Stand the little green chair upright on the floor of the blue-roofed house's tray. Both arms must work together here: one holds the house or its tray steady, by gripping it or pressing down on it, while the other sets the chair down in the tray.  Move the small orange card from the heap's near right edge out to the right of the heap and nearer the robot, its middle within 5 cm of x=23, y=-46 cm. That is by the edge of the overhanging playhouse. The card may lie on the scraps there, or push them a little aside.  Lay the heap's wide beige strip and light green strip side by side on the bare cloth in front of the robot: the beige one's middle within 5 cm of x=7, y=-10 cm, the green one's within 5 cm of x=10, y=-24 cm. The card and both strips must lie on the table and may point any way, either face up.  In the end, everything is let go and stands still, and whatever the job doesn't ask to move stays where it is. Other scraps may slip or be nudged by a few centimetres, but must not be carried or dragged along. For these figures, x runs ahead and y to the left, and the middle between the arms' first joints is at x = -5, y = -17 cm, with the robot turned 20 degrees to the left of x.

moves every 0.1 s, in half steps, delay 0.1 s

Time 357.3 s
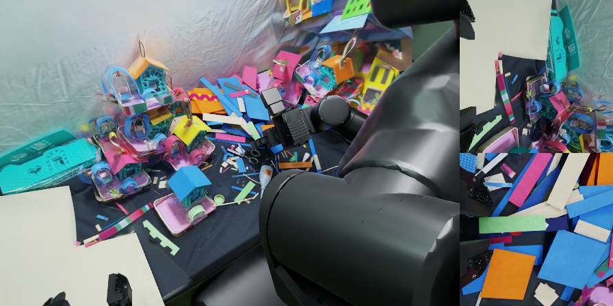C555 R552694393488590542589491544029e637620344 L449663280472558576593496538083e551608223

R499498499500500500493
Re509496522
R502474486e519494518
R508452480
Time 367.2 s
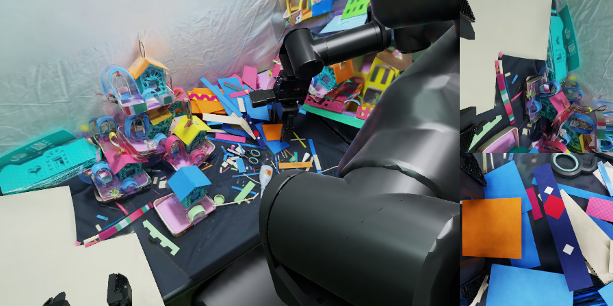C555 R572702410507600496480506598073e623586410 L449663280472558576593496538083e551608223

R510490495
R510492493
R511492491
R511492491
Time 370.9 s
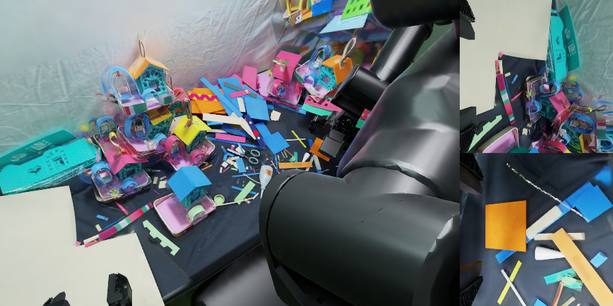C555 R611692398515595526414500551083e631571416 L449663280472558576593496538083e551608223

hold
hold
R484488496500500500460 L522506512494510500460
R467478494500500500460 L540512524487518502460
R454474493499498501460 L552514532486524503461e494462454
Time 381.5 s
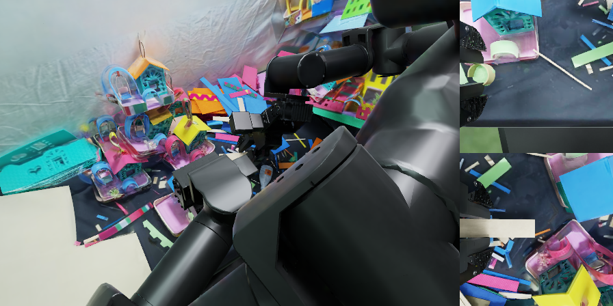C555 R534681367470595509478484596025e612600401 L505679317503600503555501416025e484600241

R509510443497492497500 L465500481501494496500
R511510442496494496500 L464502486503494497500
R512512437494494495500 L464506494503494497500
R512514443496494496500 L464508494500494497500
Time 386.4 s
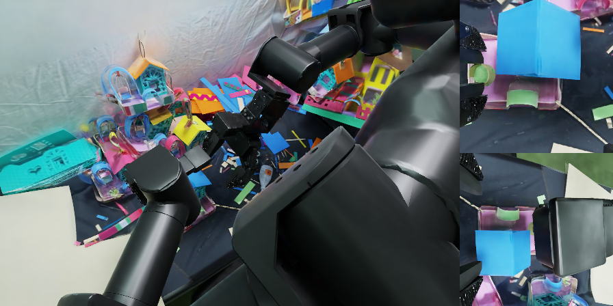C555 R509669343455583467442500581083e600589408 L486689327511599509564500423025e483601243

R465516511495496506500
R472516507496496504500
R483510506
R487508502499500501500
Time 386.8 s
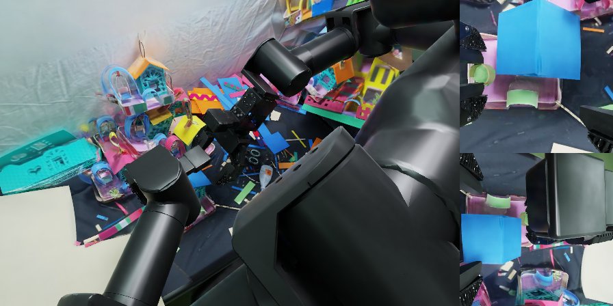C555 R502672345452580463440500580083e599590407 L486689327511599509564500423025e483601243

R485508502497498503500
R486508503
R489510503499498501500
R486508501499498504500
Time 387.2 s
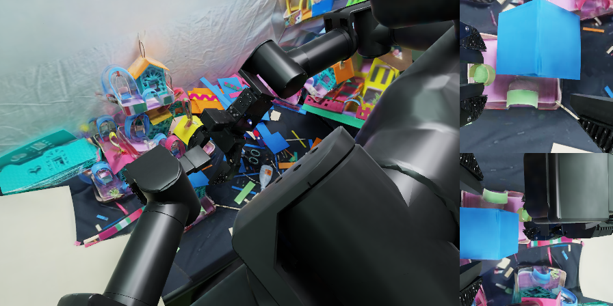C555 R500673345451578462439500579083e598590406 L486689327511599509564500423025e483601243

R486510503
R492508500499500501500
R496504499
hold
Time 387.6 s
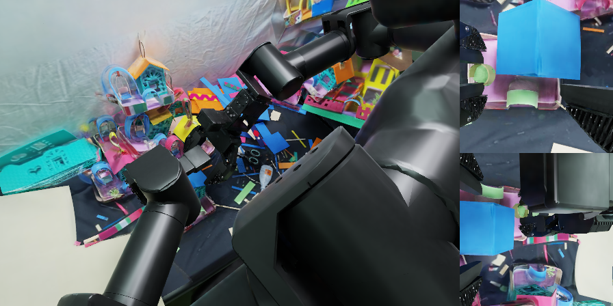C555 R497674345449577461438499579083e597591406 L486689327511599509564500423025e483601243

hold
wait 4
R491514495
R483526489
R485528489
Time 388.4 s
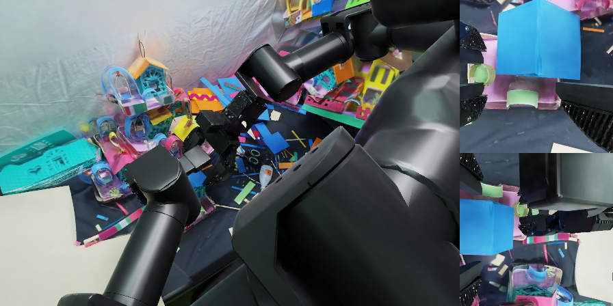C555 R496675345449577461438499579083e596592405 L486689327511599509564500423025e483601243

R490522493
R494510497499500499485
R499502499499498499485
R499500501500500500487
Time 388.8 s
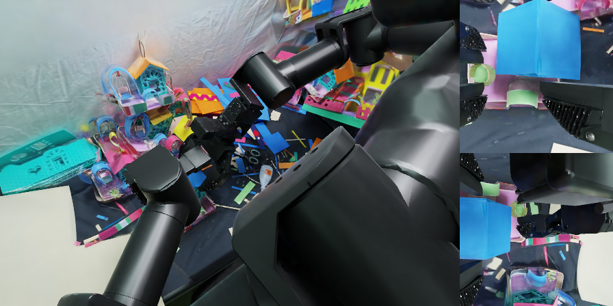C555 R494679343450577460438500578078e594594403 L486689327511599509564500423025e483601243

R497500503500500500493
R499500501500500500493
R499500501500500500493
L501520501
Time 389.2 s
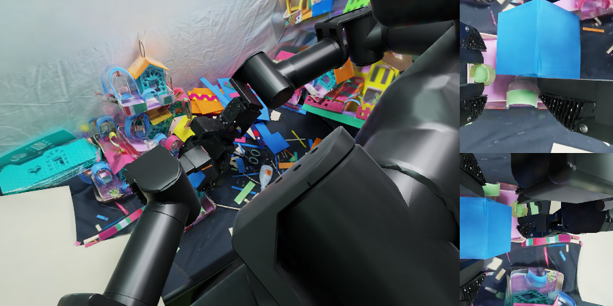C555 R494679343450577460438501578075e594593403 L486689327511599509564500423025e483601243

L504538504
L507530501
L507522498
L503520500
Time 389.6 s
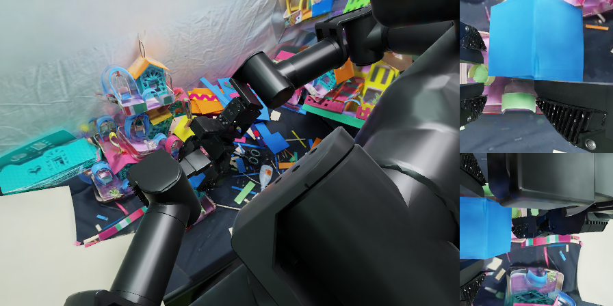C555 R494679343450577460438501578075e594593403 L487694328510599509564500423025e484603244

L504514498
L506506497
L503502497500500500517
L503500497500500500517
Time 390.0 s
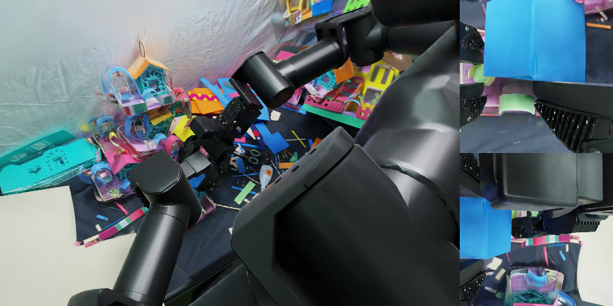C555 R494679343450577460438500578075e594593403 L487696328510599509564500423026e485603245

L501498499500500500514
L501496499500500500506
L498486496
L497478494
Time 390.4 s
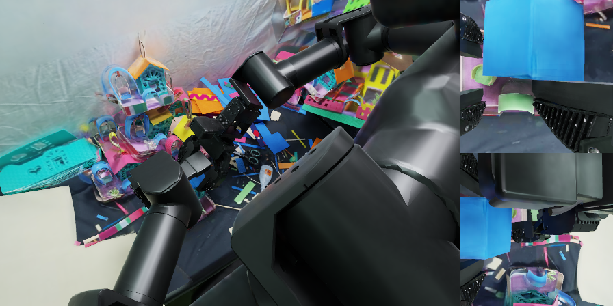C555 R494679343450577460438500578075e594593403 L487695328510599509564500423041e485603245

L496478496
L496480499
L496484499
L496486499
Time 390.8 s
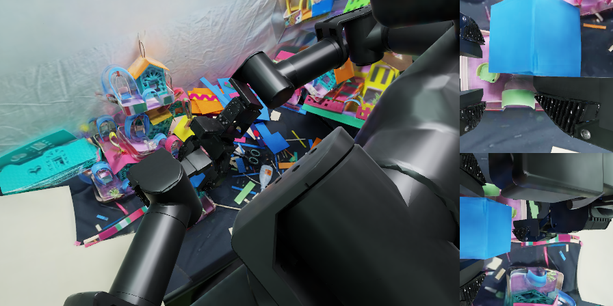C555 R494679343450577460438500578075e594593403 L487692327511599509564500423041e484602244

L496486499
L496486499
L494486497
L496490499
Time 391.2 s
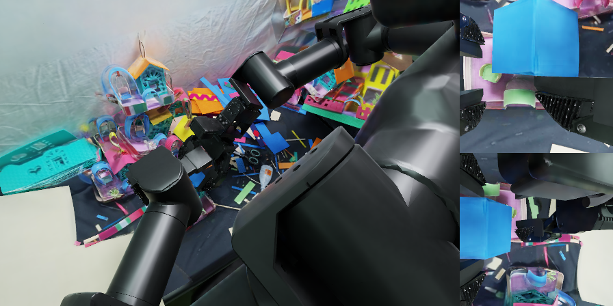C555 R494679343450577460438500578075e594593403 L487690327511599509564500423041e483601243

L496494499
hold
hold
hold
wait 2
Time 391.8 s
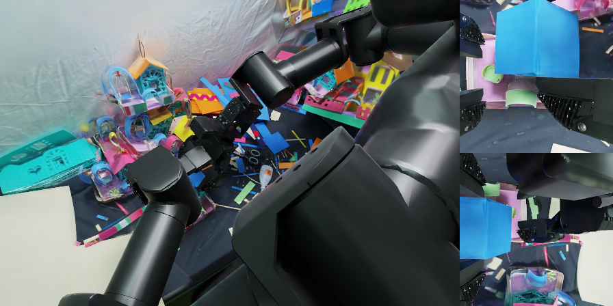C555 R494679343450577460438500578075e594593403 L486689327510599509564500423041e483601243

hold
hold
R500498500500500500514 L493492493503500497500
R500498500500500500508 L483484486505500494500
R501498501500500500506 L475480482505500494500
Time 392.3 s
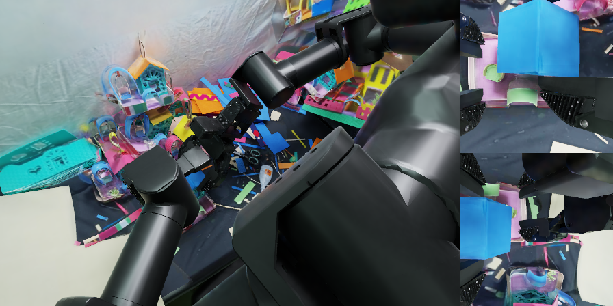C555 R494679343450577460438500578077e594593403 L486687326512599510564500423041e483599241

R503498500 L475478482505500494500
R509486505 L478478482505500494500
R516476509 L475480482505498494500
R518468516 L483486486
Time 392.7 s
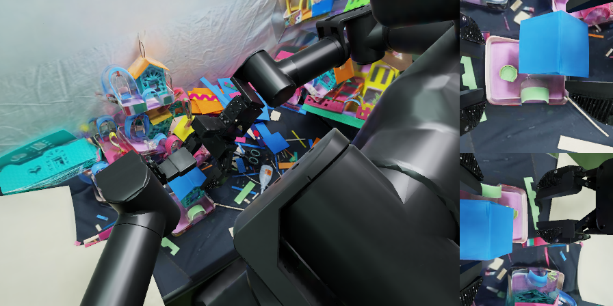C555 R495678344451577460438501578083e595592404 L481683323517598514564500423041e481594235

R517466514 L488490492501500499500
R515470511 L496494496
R512476508 L496496496501500499500
R509480508 L497496497
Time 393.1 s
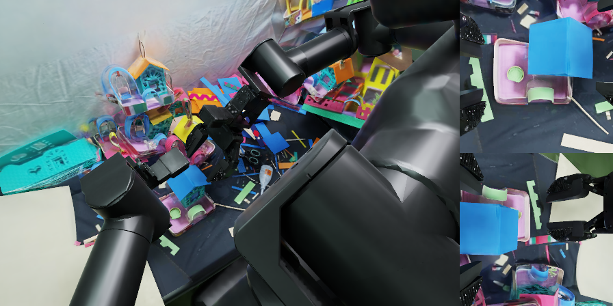C555 R499672347450577460438501578083e599589407 L479681321518597515565500424041e480591233

R507484507 L497498497501500499500
R504486504 L499498499
R506488503 L497498497
R506488503 L497498497
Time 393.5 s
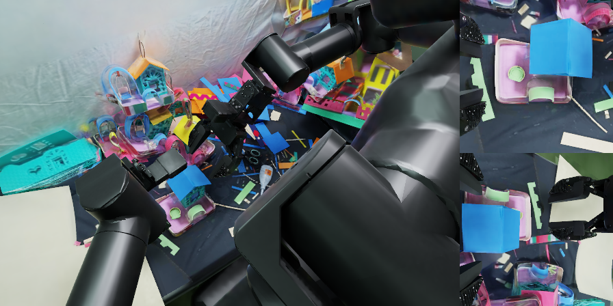C555 R500670348450577460438500578083e601588409 L478680320519597516565500424041e479590232

R507488504 L497498497501500499500
R506488503
R501492501
R500496500
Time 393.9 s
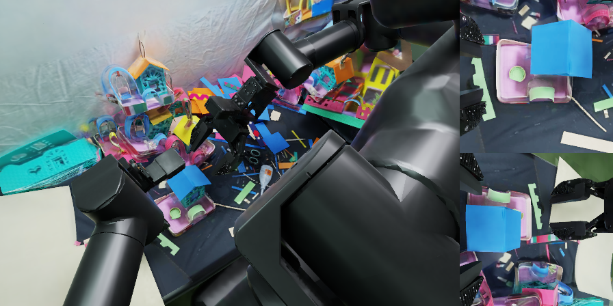C555 R502668349450577460438500578083e602587410 L478680320520597516565500424041e479589231

hold
hold
hold
hold
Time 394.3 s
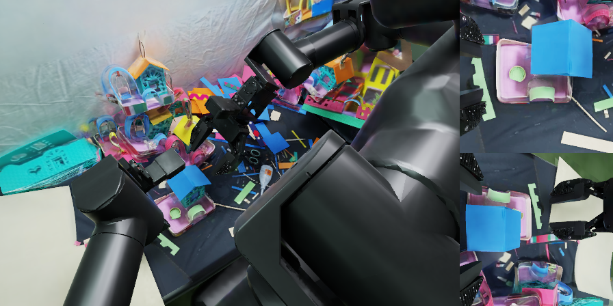C555 R502668349450577460438500578083e602587410 L478680320520597517565500424041e479589231

hold
hold
hold
hold
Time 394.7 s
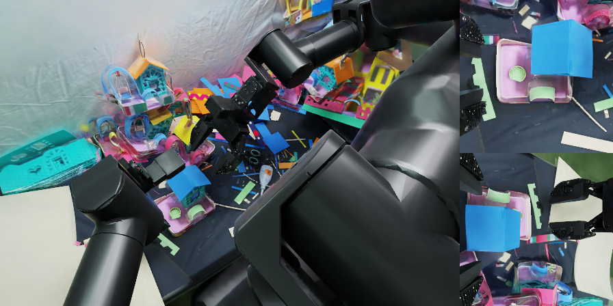C555 R502668349450577460438500578083e602587410 L478680320520597517565500424041e479589231

hold
hold
hold
hold
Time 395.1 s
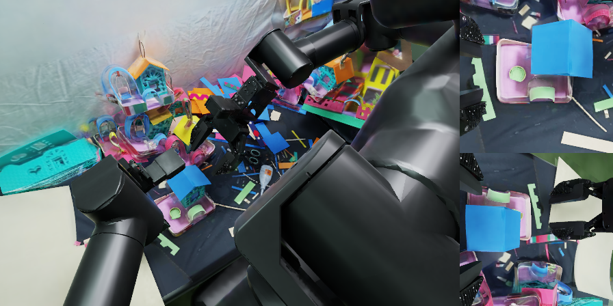C555 R502668349450577460438500578083e602587410 L478680320520597517565500424041e479589231

done
